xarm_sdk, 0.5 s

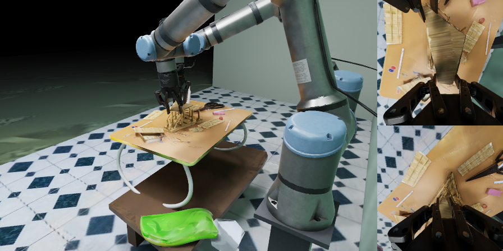R 645 -42 93, -7 6 -100, -60 -80 -1, 27. L 553 92 95, -8 -12 -99, -93 -34 12, 49. Camera -67 852 441, 54 -75 -39, -81 -58 0
right.set_servo_cartesian([644.7, -42.3, 93.4, -179.6, 5.1, -36.9])
right.set_gripper_position(260)
left.set_servo_cartesian([553.3, 91.9, 94.8, 173.0, -4.7, -69.3])
left.set_gripper_position(476)

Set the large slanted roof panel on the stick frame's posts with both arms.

right.set_servo_cartesian([649.7, -40.1, 90.6, -179.2, 5.3, -34.9])
right.set_gripper_position(0)
left.set_servo_cartesian([555.3, 85.9, 91.7, 173.2, -4.6, -67.9])
left.set_gripper_position(84)
